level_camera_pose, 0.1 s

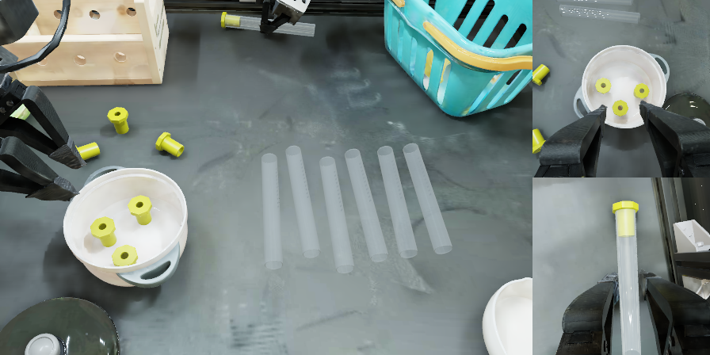R 9 410 638, -45 87 20, 15 -14 98, 18. L -168 319 253, 66 75 -3, 10 -13 -99, 31. Camera 426, 2 78 62, 100 -2 0
R502603409455587520515486598018 L458580313566575497510487401031

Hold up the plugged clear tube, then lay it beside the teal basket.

R502602409455587519514486598000 L456583312557582498506493400030
